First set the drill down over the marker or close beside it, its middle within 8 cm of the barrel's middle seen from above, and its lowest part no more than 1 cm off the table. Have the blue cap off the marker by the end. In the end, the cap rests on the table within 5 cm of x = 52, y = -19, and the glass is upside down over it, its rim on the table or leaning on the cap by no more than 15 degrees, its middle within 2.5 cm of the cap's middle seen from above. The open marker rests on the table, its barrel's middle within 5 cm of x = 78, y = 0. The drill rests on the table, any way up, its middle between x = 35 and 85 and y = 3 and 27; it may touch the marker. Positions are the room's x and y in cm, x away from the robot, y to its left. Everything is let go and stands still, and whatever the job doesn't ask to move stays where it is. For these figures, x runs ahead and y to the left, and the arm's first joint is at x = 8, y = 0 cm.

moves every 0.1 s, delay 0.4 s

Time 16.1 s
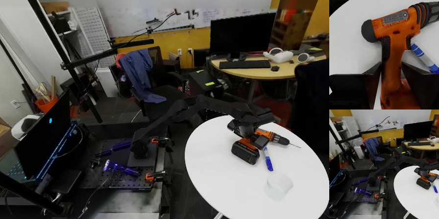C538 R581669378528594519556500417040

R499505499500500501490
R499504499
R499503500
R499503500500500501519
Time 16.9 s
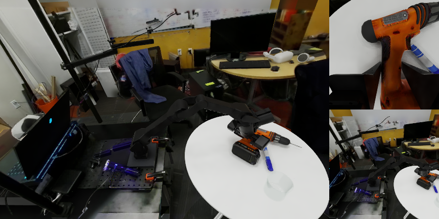C538 R582669378530593519556499417040

R498504499
R499502499
hold
hold
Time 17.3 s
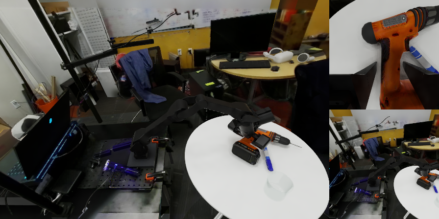C538 R582669378530593519556499417058

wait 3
R500499500500500500460
R500500499500500500460
R501499500500500500460
R500501500500500500461
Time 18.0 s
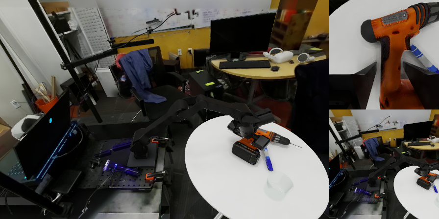C538 R582669378530594519556499417058

R500500500500500500461
R500500500500500500461
R501496500
R500493500
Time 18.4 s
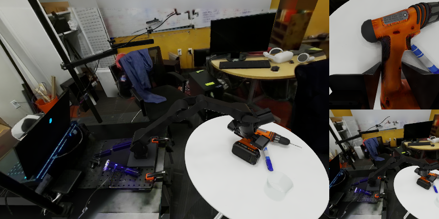C538 R582669378529594519556499417040

R501484500
R502477500
R502472500500500498490
R505466500500500495490
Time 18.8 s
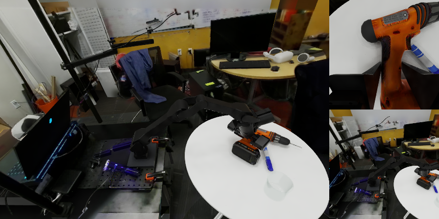C538 R582669378529594519556500417040

R505470500500500495490
R505477500500500496490
R504486500
R503489500
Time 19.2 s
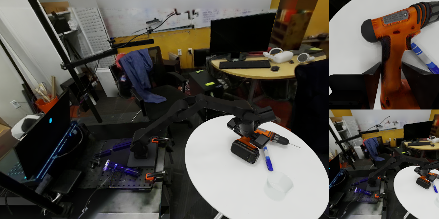C538 R581664378527595519556501417040

R503490501
R504489501
R504489500
R504489500
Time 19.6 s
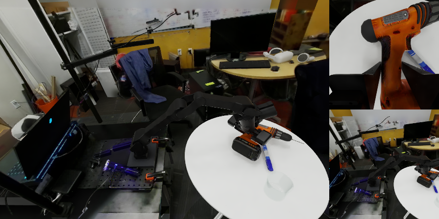C538 R581661378528594518556500417040

R503492501
R502496500
hold
hold
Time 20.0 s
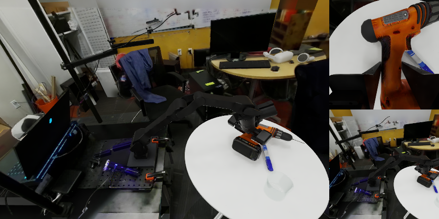C538 R582659378529594518555499417040

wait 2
R499499505501502500490
R498497512501504500490
R498498511500504501490
R498499511500504501490
R498499512500505500490
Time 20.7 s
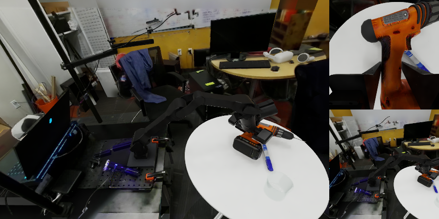C538 R582658378530594518555499417040

R497500514500506500490
R497500515501506500490
R497499515501506500490
R497499514500506500490
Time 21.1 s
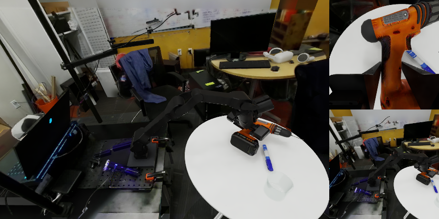C538 R581657383531594517550499413040

R497501512500506500490
R498503512500506500490
R498504513500506500490
R498503514500506500490
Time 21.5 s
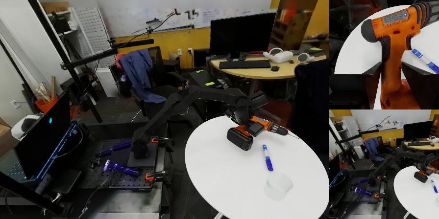C538 R580657390532594515542500409040

R498504514500506500490
R497504514500506501490
R498503509500504501490
R499506506500503500490
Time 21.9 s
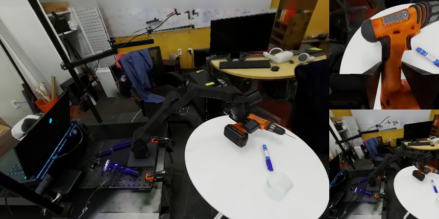C538 R579658395533594512535499406040

R500509504
R499511505500503500490
R499509506
R499508505500503500490
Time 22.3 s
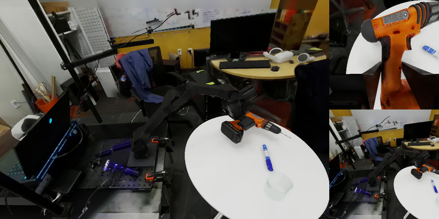C538 R579659400534594510530500405040

R500508503
R500507503
R500507501
R500506499
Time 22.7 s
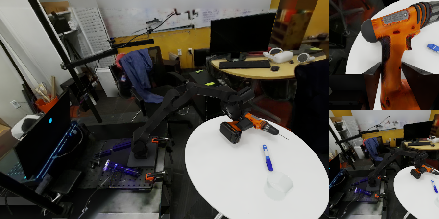C538 R578662402534594510527500404040

R499507499
R499506500
R500506499499501501490
R500506499
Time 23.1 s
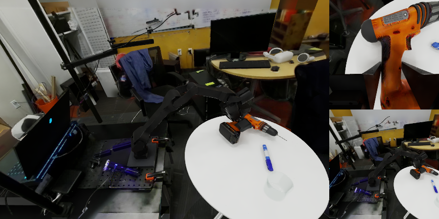C538 R578665403534594509526500403040

R500506498
R499506499
R500506499
R500506499
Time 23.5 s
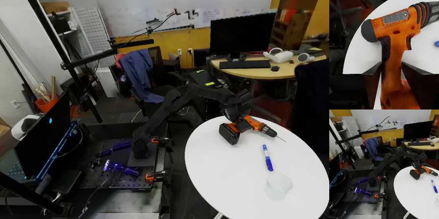C538 R578667402533594508525500403039

R499506499
R499506499
R499506498500500501490
R499506498
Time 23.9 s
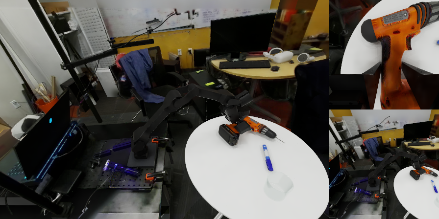C538 R578669402534594508525500403039

R499505500
R499504499
R498505499499501501519
R498505499499501501519
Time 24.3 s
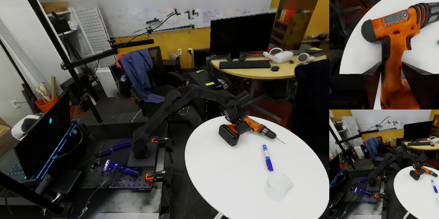C538 R578669402534594509525500403039

R499504498499500501519
R498506499
R496508499
R497505500
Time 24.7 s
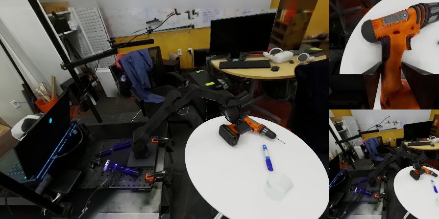C538 R579668402536593508525499403056

R499502499
hold
hold
hold
